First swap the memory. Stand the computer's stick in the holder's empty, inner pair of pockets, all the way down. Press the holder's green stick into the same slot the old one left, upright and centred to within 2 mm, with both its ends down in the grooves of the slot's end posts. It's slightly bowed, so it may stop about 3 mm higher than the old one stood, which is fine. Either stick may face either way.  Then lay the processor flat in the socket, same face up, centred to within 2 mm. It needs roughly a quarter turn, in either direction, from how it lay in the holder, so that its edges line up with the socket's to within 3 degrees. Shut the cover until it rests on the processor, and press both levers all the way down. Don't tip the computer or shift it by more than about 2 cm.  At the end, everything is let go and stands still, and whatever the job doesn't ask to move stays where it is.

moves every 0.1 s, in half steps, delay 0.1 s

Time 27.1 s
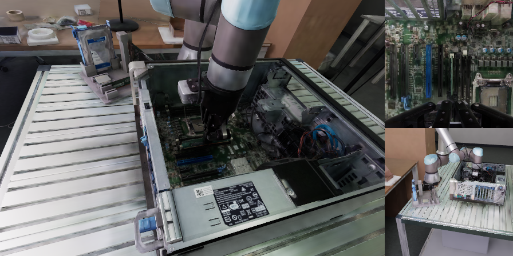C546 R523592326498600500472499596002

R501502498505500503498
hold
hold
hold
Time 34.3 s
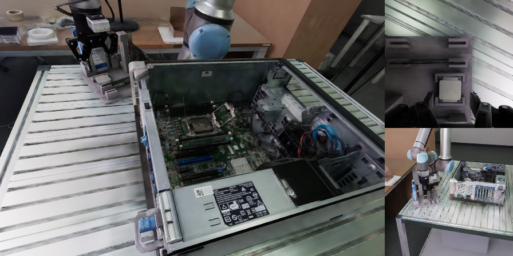C546 R437590391500600500425500433058

R502540501
R500532500
R500530500
R500522500
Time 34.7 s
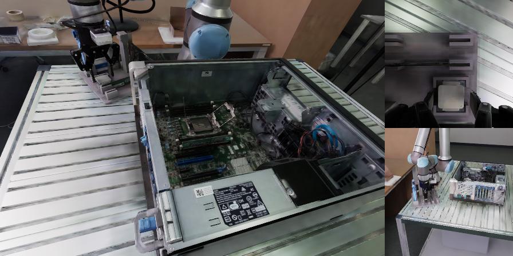C546 R438597391500600500425500434058

R500514500
R500506500500500500460
R500504500500500500460
R502502501500500500460
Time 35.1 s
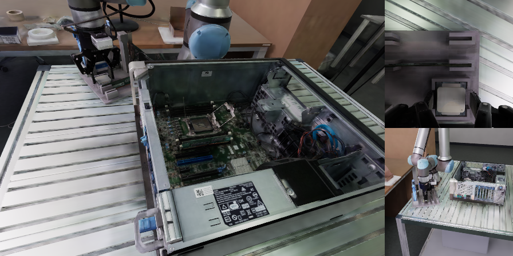C546 R437599391500600500425500434051

R502500501501500498460
R502500501501500498460
R502500501501500498460
hold
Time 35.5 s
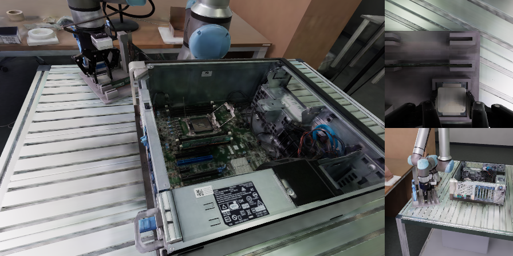C546 R438599391500600500425500433044

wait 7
R500492500
R500486500
R498472499
R498464499
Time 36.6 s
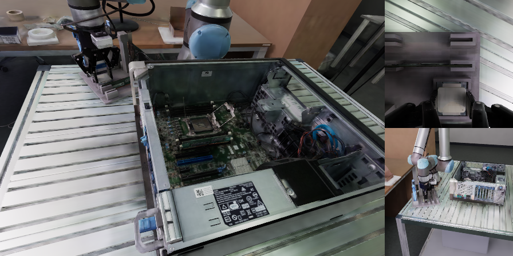C546 R438598391501600500425501434044

R497450501
R497444501
R496452500
R498464499
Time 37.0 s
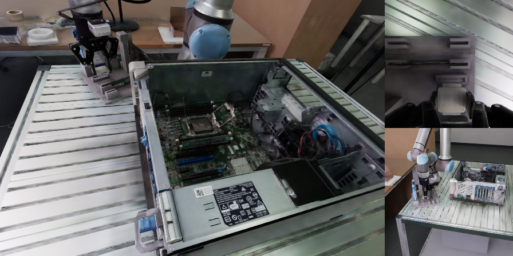C546 R438591391501600500425501434044

R498480499
R498486499
R497494501
R497496501
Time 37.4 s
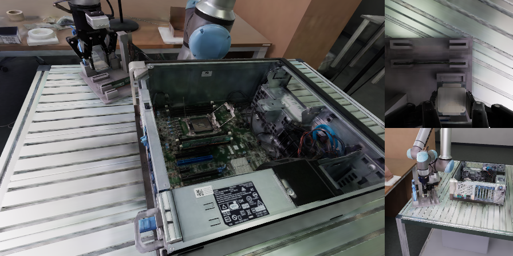C546 R438586391501600500425501434044

hold
hold
R498486499
R498476499
R500448500
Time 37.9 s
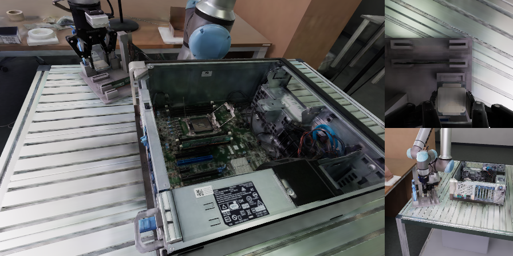C546 R438585391501600500425501434044

R500428500
R497392501
R498374499
R508366495499506502490
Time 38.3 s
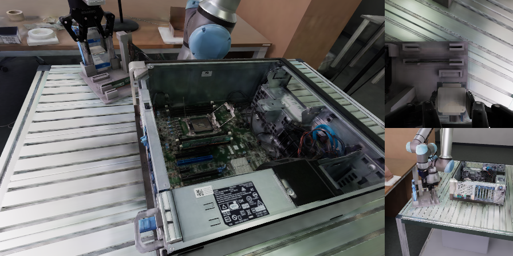C546 R438574391501600500425501433044

R517376491499512502490
R550414471499536502490
R578448455500554500490
R611482438500576500490
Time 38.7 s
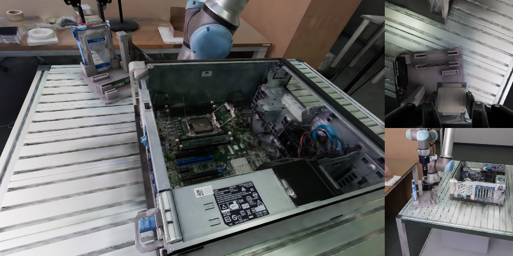C546 R443551388500600500417500444044

R622494435500582500490
R629500430500588500490
R627500431500588500490
R628500429500588500490
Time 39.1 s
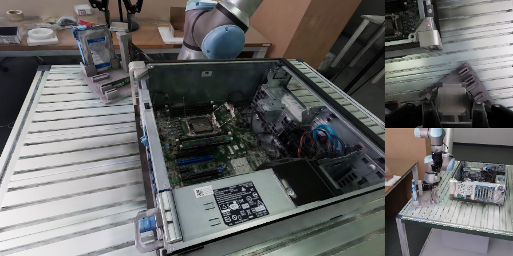C546 R465549376500600500400500494044

R629502430500588500490
R629502430500588500490
R628502432500588500490
R627500431500588500490
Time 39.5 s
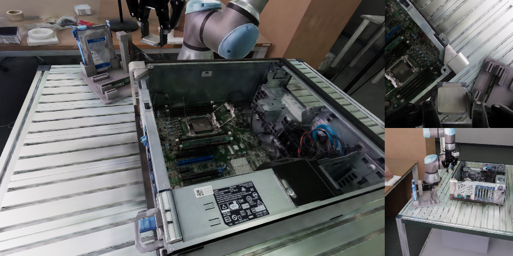C546 R488549363500600500412500548044

R626498428498586499490
R621508432498582499490
R618518435500580500490
R586558453500560500490
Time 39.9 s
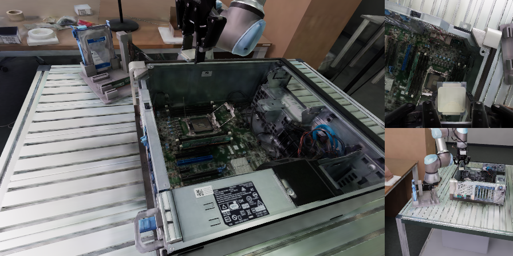C546 R511550351501600500450500587044

R557590466500540500490
R523620488500516500490
R512622495500506500490
R501604503
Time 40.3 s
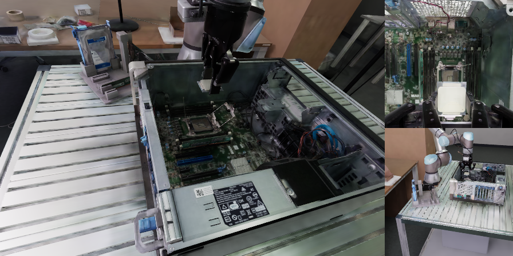C546 R521566345500600500472500596044

R502584501
R500554500
R500540500
R500520500
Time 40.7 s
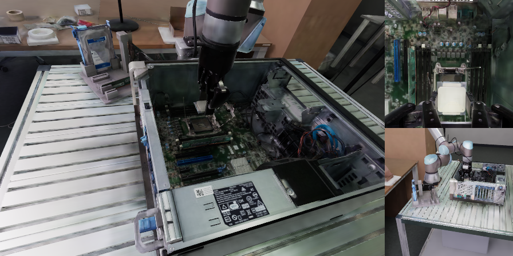C546 R521581345500600500472500596044

R500514500
R500506500
R501504503
hold
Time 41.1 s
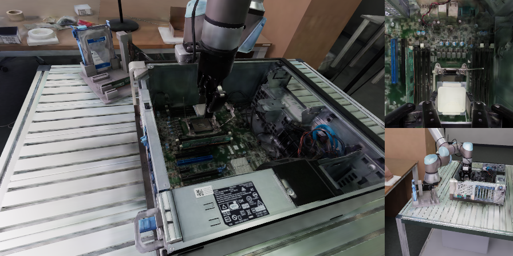C546 R521583345500600500472500596044

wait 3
R500508500
R501518498
R501532498
R500540500
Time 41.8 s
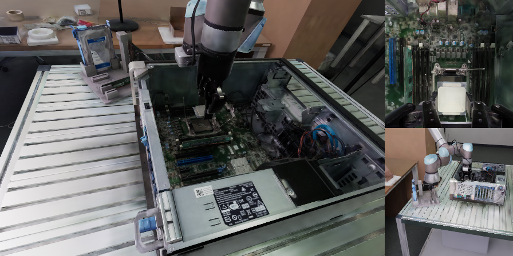C546 R521585345500600500472500596044

R502538501
R502530501
R502522501
R500520500
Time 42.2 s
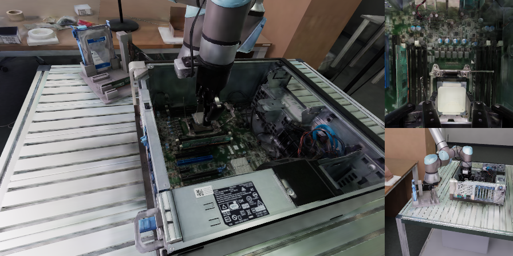C546 R521591345500600500472500596044

R500520500
R500520500
R500516500
R500512500
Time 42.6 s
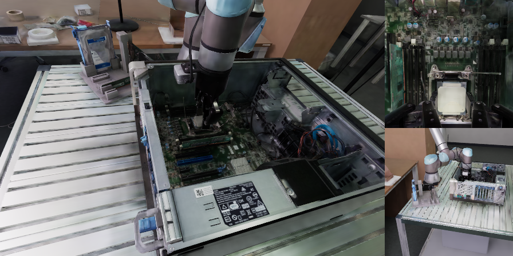C546 R521594345500600500472500596044

R501506498
hold
hold
hold
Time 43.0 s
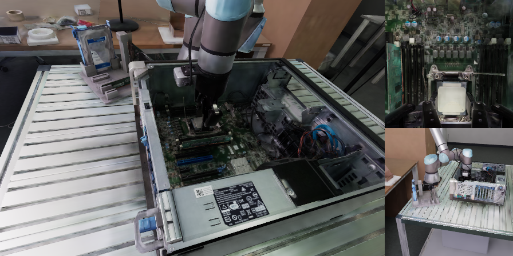C546 R521596345500600500472500596044

hold
hold
R500500500500502500514
R500500500500502500507
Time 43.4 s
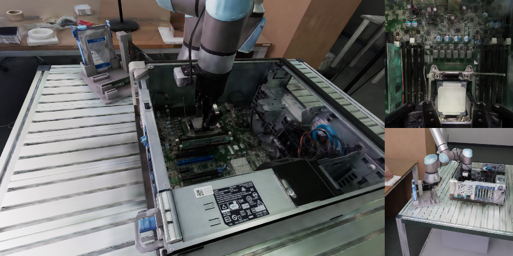C546 R521596345500600500472500596044

R500500500500500500507
hold
hold
hold
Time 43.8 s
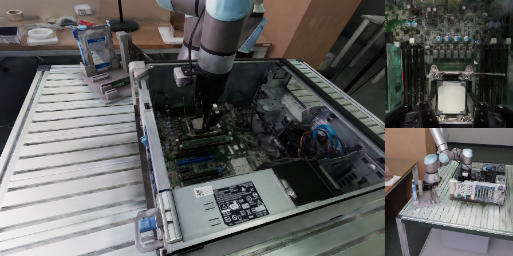C546 R521596345500600500472500596051

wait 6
R500490500
R500480500
R500462500
R500450500
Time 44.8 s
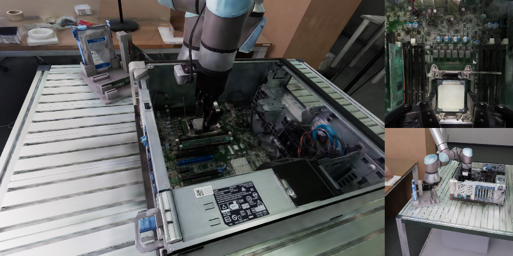C546 R521593345500600500472500596051

R504446500500500500475
R506452501500500500475
R519454504500502500475
R528452507500502500490
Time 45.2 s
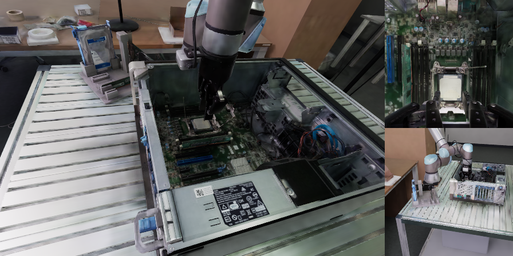C546 R522585346500600500472500596031

R558464516
R579480523
R595494528
R594498530
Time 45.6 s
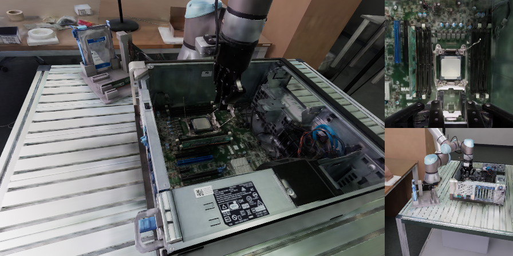C546 R533579349500600500472500596026

R572512524
R550524518
R521532508
R510530503
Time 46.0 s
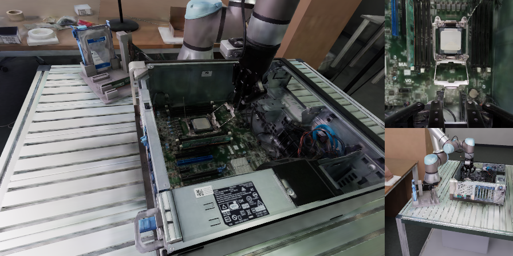C546 R544581352500600500472500596026

R500520500
R500512500
R499504502
R499504502
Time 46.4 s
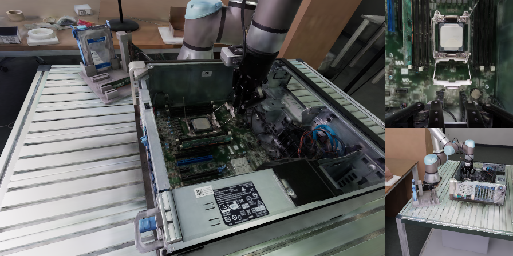C546 R546584352500600500472500596026

hold
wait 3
R489500498
R480500495
R462498489
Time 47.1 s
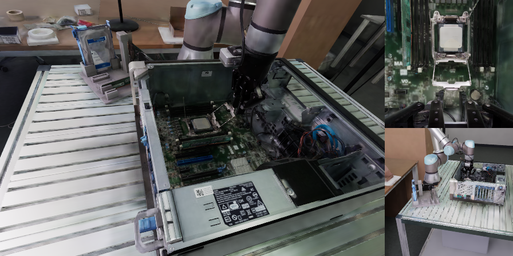C546 R545585352500600500473500596026

R453498486
R445496484
R445494484
R443492483
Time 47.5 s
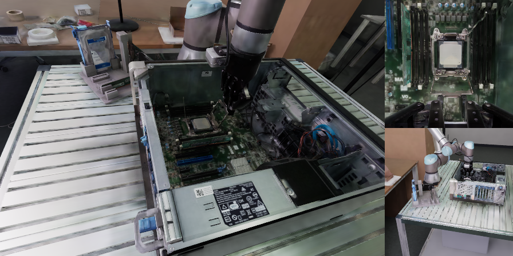C546 R536585350501600500473500596026

R443492483
R443498483
R445504484
R451518485
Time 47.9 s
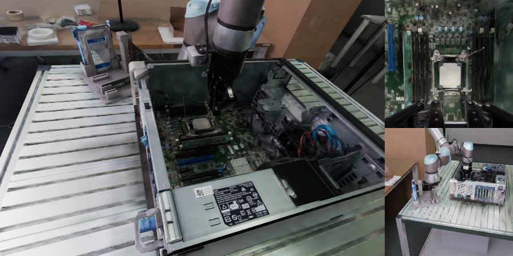C546 R527584347501600500473500596026

R457530486
R473536491
R482534494
R492524498
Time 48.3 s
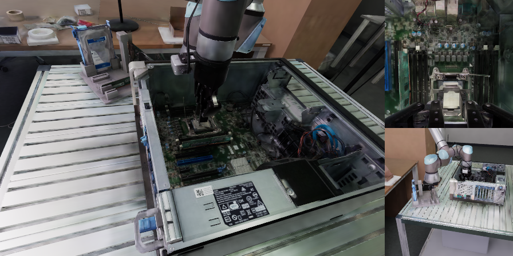C546 R519589345501600500473500596026

R493520500
R496512500
R497510501
R498506499
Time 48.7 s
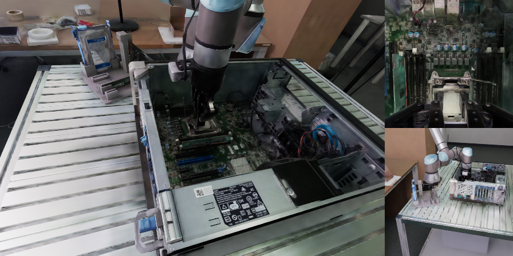C546 R518592344501600500473500596026

R497508501
R499506502
hold
hold
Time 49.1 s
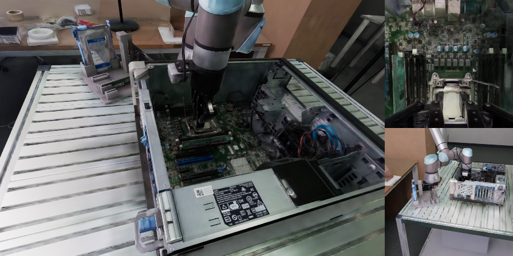C546 R518593344500600500472500596026

hold
R499492502
R497482501
R480466495
R463456488
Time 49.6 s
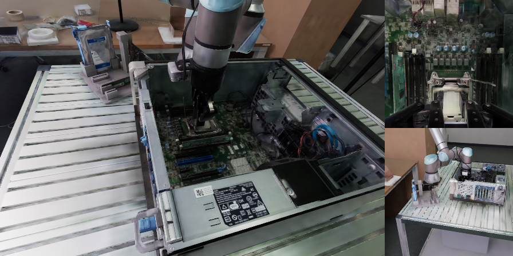C546 R518592344501600500473500596026

R445462484
R441472482
R451484485
R465486489
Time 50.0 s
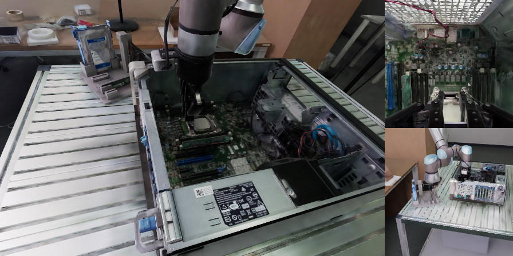C546 R509586342501600500473500596026

R480492495
R486494496
R494498499500500500540
R497498498499500502540
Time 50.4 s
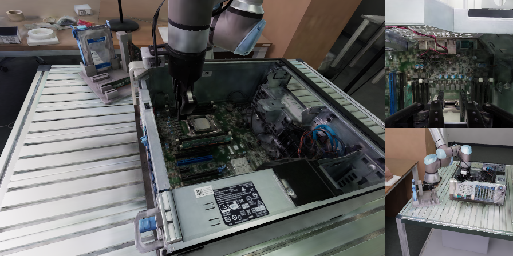C546 R505584341501600500473500596026

R498500499500500500540
R500500500500500500530
R500500500500500500517
R501498498500500500505
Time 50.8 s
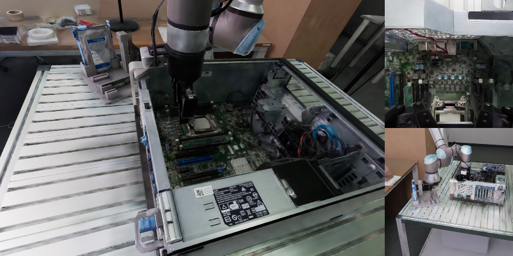C546 R505584341501600500473500596065

hold
hold
hold
hold
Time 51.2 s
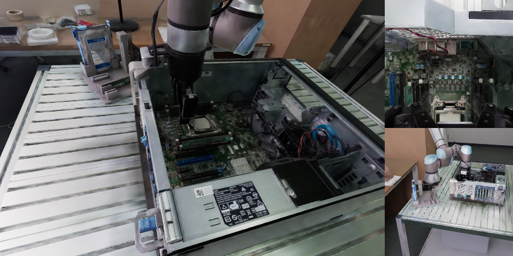C546 R505584340501600500473500596068

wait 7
R510500503
R519500507
R535504511
R543508514
R546516516
R543522514
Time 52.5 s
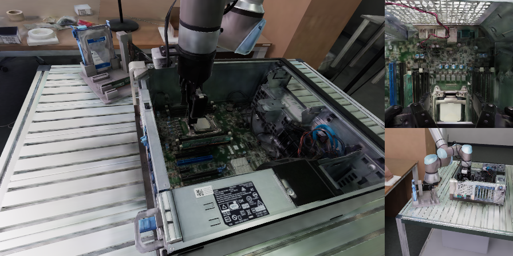C546 R511585342501600500473500596068

R537532512
R532538509
R521540508
R515538506
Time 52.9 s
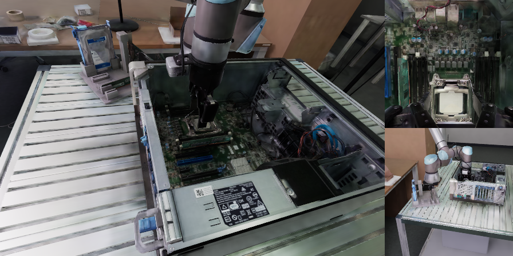C546 R517590344500600500473500596068

R507530504
R505522503
R502514501
R501510503
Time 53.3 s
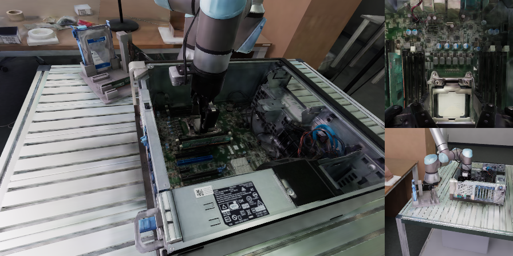C546 R519595344500600500473500596068

R501508503
R501508503
R502506501
hold
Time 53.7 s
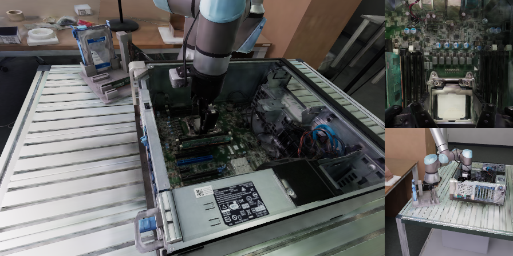C546 R519596344500600500473500596068

hold
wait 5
R501494503
R501486503
R499474502
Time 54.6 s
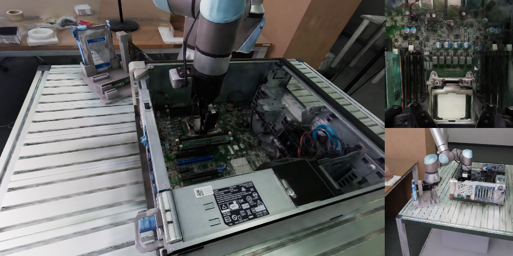C546 R519596345501600500473500596068

R498468499
R502448501
R504432500
R528418507499500502519
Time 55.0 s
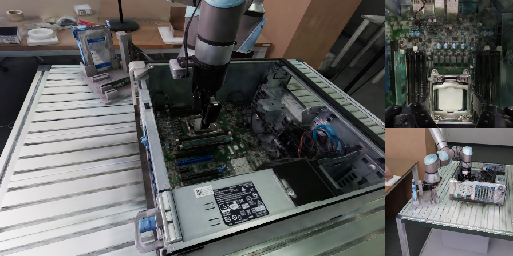C546 R519589345501600500473500596068

R550416513499500502519
R559430518499500502519
R549446515500500500507
R533466510
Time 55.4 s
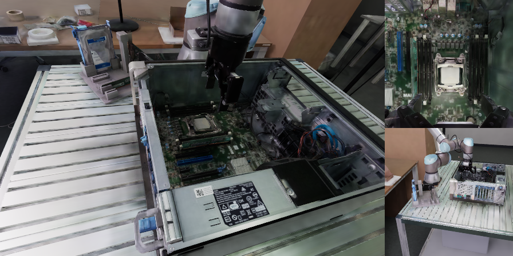C546 R527575347500600500473500596088

R524474507
R514486504
R508492502
R503498499
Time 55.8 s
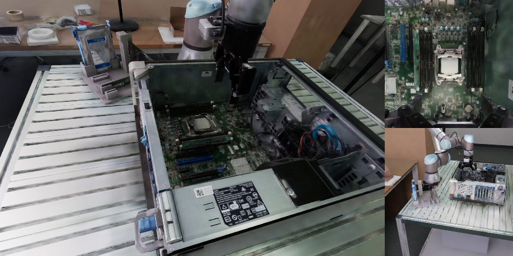C546 R531571348500600500473500596087

hold
hold
hold
hold
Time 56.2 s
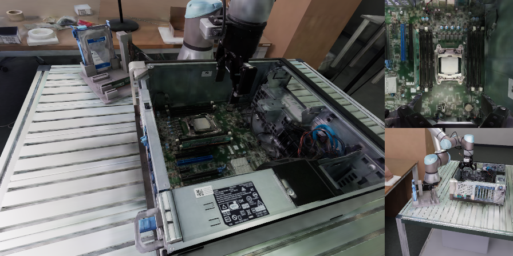C546 R532571349500600500473500596087

hold
hold
hold
hold
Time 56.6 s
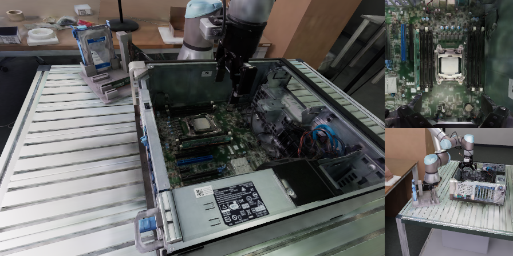C546 R532571348500600500473500596087

hold
hold
hold
hold
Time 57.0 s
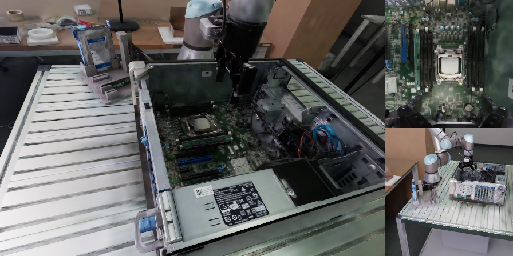C546 R532571348500600500473500596087

done
